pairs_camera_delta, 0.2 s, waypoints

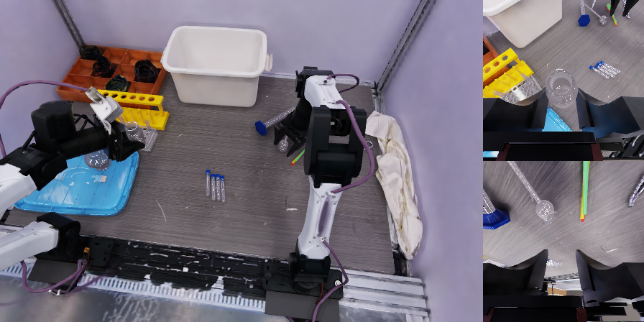R 132 -44 916, -11 52 85, 66 68 -33, 50. L -279 -61 791, 71 -32 63, 64 67 -38, 45. Camera 828, 0 -53 -85

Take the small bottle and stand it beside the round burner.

R: position x=+37 y=-1 z=+17 rotation rx=-0.2 ry=+1.2 rz=-6.0 grip=+1 | L: position x=-32 y=+1 z=-1 rotation rx=-1.0 ry=-1.8 rz=-0.7 grip=-45
